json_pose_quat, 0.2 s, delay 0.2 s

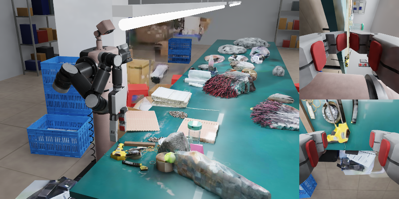R 333 -420 165, -2 1 -100, 2 -100 -1, 106. L 121 138 50, 88 -47 -6, 5 -3 100, 8. Camera 952 -1615 859, -32 88 -34, 94 34 0
{"right": {"position": [0.333, -0.420, 0.165], "rotation": [0.003, -1.000, -0.008, 0.012], "gripper": 0.106}, "left": {"position": [0.121, 0.138, 0.050], "rotation": [0.586, 0.625, 0.375, 0.354], "gripper": 0.008}}

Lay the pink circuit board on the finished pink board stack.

{"right": {"position": [0.334, -0.418, 0.165]}, "left": {"position": [0.123, 0.138, 0.075], "rotation": [0.610, 0.601, 0.361, 0.368]}}
